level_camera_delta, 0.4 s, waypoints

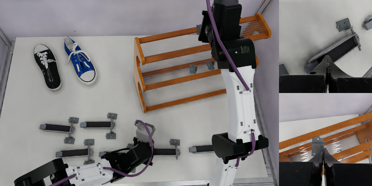R 242 624 523, 8 48 87, 100 0 -9, 2. L 94 970 196, 60 58 55, 80 -42 -43, 0. Camera 1003, 3 91 42, 100 -4 0

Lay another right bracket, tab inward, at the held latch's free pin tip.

R497508500498500500498 L496508498499500504500
